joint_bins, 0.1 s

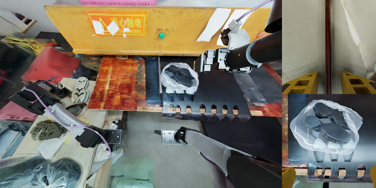R joints -13 77 98 -83 -6 -10, 277 -276 455, 48 0 -88, -1 -100 -1, 93. L joints 56 163 125 -34 5 13, 340 697 13, 26 20 -94, 66 -75 2, 24. Camera 48 0 704, 40 0 -92, 1 -100 0

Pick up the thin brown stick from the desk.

128 128 128 128 128 128 255 128 129 129 127 128 128 63
